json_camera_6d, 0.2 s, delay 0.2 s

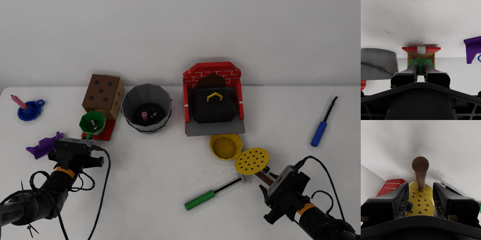R 236 167 710, -29 -30 91, -60 79 7, 35. L -266 62 763, 13 -54 83, -99 -12 8, 11. Camera 776, 0 -44 -90
{"right": {"position": [0.236, 0.167, 0.710], "rotation": [0.743, 0.527, 0.413, -0.604, 0.794, 0.074], "gripper": 0.035}, "left": {"position": [-0.266, 0.062, 0.763], "rotation": [-0.060, 0.831, 0.553, -0.990, -0.122, 0.076], "gripper": 0.011}}

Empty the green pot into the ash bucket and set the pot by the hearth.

{"right": {"position": [0.236, 0.167, 0.710], "rotation": [0.743, 0.527, 0.413, -0.604, 0.793, 0.075], "gripper": 0.036}, "left": {"position": [-0.267, 0.059, 0.756], "rotation": [-0.064, 0.812, 0.581, -0.989, -0.127, 0.069], "gripper": 0.000}}
